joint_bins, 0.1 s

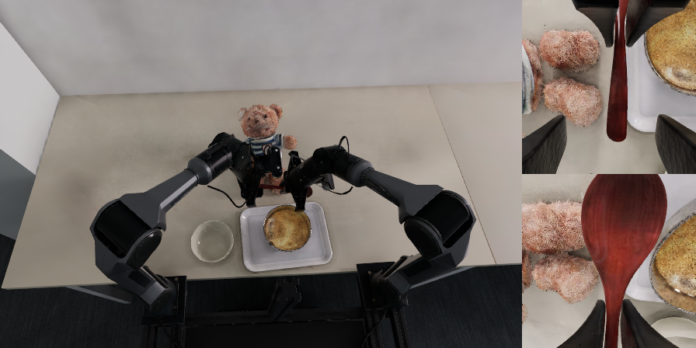R joints 37 93 -58 25 42 106, 258 -42 131, 10 39 -92, -99 -2 -12, 10. L joints -43 96 -72 -7 57 52, 259 36 170, 12 -24 -96, -99 -2 -12, 62. Camera -120 47 945, 46 -3 -89, -4 -100 1

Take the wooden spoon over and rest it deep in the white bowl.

128 128 128 128 128 128 0 128 128 128 128 128 128 163
